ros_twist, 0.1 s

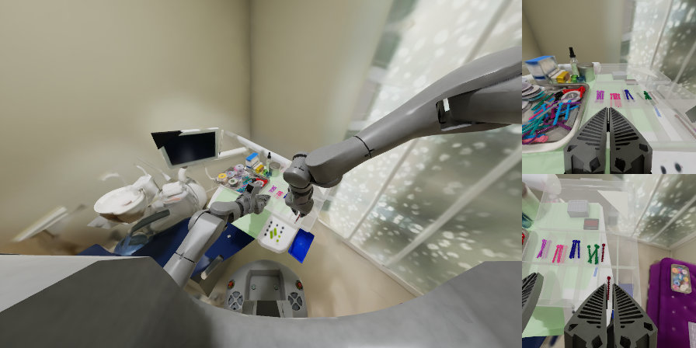R 209 -145 46, 29 -19 -94, -54 -84 0, 13. L 323 -8 34, 72 -52 -47, -58 -81 1, 2. Base. Camera -222 25 586, 81 1 -59, 1 -100 0

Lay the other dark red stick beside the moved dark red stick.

right_twist: {linear: {x: 0.004, y: -0.016, z: 0.055}, angular: {x: -0.04, y: 0.00, z: 0.01}}
right_gripper: {position: 0.013}
left_twist: {linear: {x: 0.000, y: 0.000, z: 0.000}, angular: {x: 0.00, y: 0.00, z: 0.00}}
left_gripper: {position: 0.000}
cmd_vel: {linear: {x: 0.000, y: 0.000}, angular: {z: 0.00}}
